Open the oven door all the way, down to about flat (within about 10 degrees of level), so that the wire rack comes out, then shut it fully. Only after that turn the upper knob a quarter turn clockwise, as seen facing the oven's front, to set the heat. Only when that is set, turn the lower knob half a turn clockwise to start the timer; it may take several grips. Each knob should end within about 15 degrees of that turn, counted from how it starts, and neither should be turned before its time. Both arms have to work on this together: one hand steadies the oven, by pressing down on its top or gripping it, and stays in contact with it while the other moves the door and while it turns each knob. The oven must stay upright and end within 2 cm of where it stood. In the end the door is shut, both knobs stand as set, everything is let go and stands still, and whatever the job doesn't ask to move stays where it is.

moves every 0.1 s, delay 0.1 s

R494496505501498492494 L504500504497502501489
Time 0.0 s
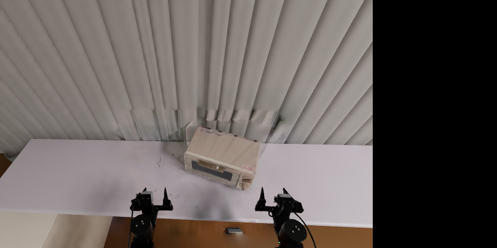C547 R582695332505504600400501505084 L462700335504512599401512503084

R488492511502496484494 L509500509494503501489
R485487514504495480491 L512492513495504501482
R485484514505495479494 L511485515497504502487
R483485514505496478491 L512484519497504502482
R481484515506496478493 L514485522496505502487
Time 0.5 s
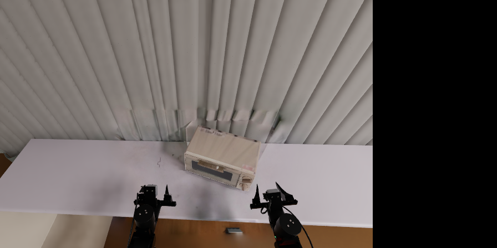C547 R574694338497504600404529496070 L467701340511525596401511508057

R479485516506496479490 L516484526496505502482
R478486517506495479493 L518484528496505503487
R477489516506495480491 L519486531496504503482
R475492516506495481494 L519488533496504503487
R483493511505497487500 L513490523498503502493
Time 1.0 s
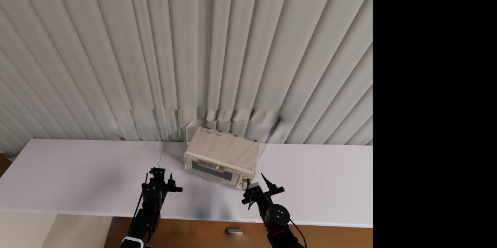C547 R562692345488501599420559489055 L476697353517537591402509515029

R484495510504498488493 L514491523498503502487
R480500511503498486493 L519492528497503502488
R480502510503497486500 L518494527497503503494
R480502509503497487494 L518496527497503503490
R478504510503497487494 L520497529496503503491
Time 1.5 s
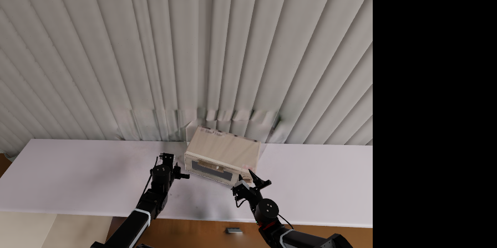C547 R553693349483501598435575488046 L483695365520543588402507519011

R477506510503497487500 L522498530496503503500
R477507508503497486500 L522500530496503503495
R477509507503497486500 L523502530496503503495
R478510507503497487500 L522502528496503503500
R478512505503497486500 L523502527496503503500
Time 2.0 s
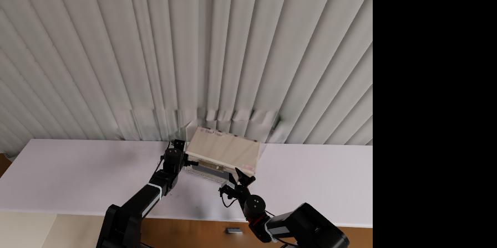C547 R542698353477503597455588487043 L494696379523550584403505524000

R477514504503497485500 L524504527496503503500
R479514503502497487500 L522505524497503503500
R482512502502498488500 L519505519497503503500
R485511501502498488500 L516504516498502502500
R488511500502498489500 L514503514498502502500
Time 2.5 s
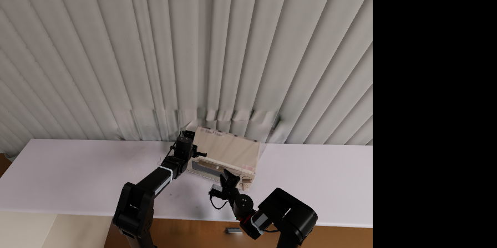C547 R533704355473505596473596488043 L502698389525554580404503528000

R490510500501498492500 L511503512
R493507500501499494500 L508502509
R494507499501499494500 L507502507
R495507499500499493500 L506502506499501502500
R494507499500498493500 L506502506
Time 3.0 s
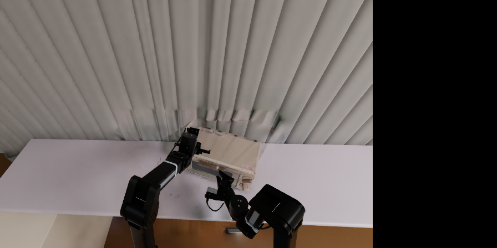C547 R529708355471506595486598489043 L506699393525556579404502529000

R494509499500498492500 L506502506
R494510498500498492500 L507502506
R495507498500498493500 L506502505
R497504499500499496500 L503501504
R498504499 L502501503
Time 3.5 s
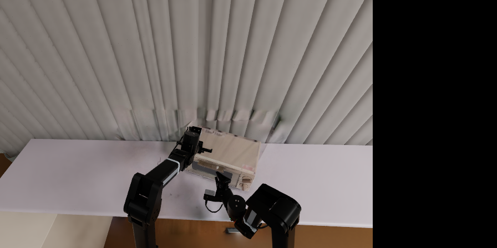C547 R527710355469508595497600490043 L509700395525557578405501530000

R499504499 L501500502
R499504499 L501500502
R500504499 L502500502
R500504499 L501500502
R500503499
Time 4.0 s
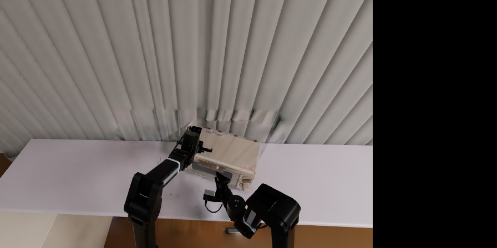C547 R526710355469509595498599490043 L509700395525557578405501530000

R500502499
hold
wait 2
R502502506501500501500 L500507500500501500504
R503504512502499502500 L500514499501501500500
R504502517503499501500 L500518499
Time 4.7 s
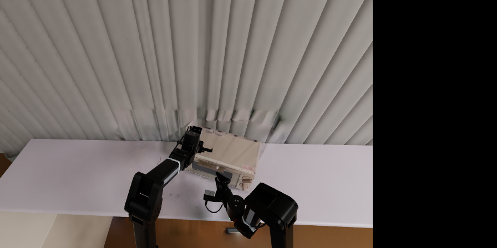C547 R527712356470509595498599490043 L509701395525557578405501530000

R505498518503499501500 L500517500
R504497515502499500494 L500513501
R503498512501499500494 L500511501
R501500508500499499488 L499511500
R501502505500499499488 L498515498
